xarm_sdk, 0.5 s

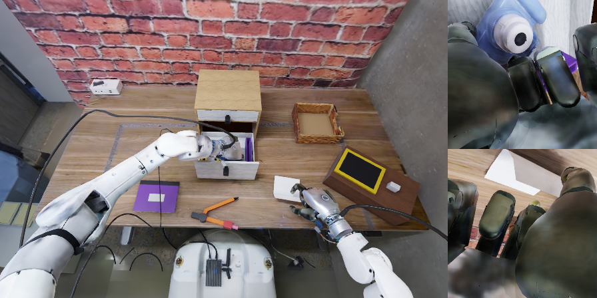R 405 -248 62, 30 60 -74, -95 17 -25, 42, tips 40 -136 241, 41 -187 242, 32 -140 150, 53 -143 143, 67 -149 120. L 584 -13 33, 18 11 -98, 49 -87 -1, 49, tips -10 138 240, -10 200 239, 4 149 142, 22 154 133, 41 162 118. Camera 148 3 833, 52 0 -85, 1 -100 0
right.set_servo_cartesian([404.8, -247.6, 62.2, -161.5, 38.5, -88.5])
right.set_gripper_position(373)
right.move_thumb(40.4, -135.6, 241.5)
right.move_index(41.3, -187.3, 242.4)
right.move_middle(31.6, -140.0, 149.7)
right.move_ring(53.2, -143.5, 142.6)
right.move_little(67.0, -149.1, 119.7)
left.set_servo_cartesian([584.1, -12.6, 33.1, -179.5, -12.1, 29.1])
left.set_gripper_position(431)
left.move_thumb(-10.0, 138.0, 240.4)
left.move_index(-10.4, 199.6, 238.9)
left.move_middle(4.0, 149.4, 142.2)
left.move_ring(22.1, 153.6, 132.6)
left.move_little(41.0, 161.7, 117.7)

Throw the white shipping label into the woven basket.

right.set_servo_cartesian([412.4, -236.8, 50.8, -161.5, 38.8, -88.9])
right.set_gripper_position(401)
right.move_thumb(40.7, -136.4, 241.2)
right.move_index(41.3, -187.1, 242.3)
left.set_servo_cartesian([585.4, -13.3, 71.1, -179.9, -12.1, 29.3])
left.set_gripper_position(533)
left.move_thumb(-11.7, 134.0, 241.2)
left.move_index(-11.3, 202.1, 239.2)
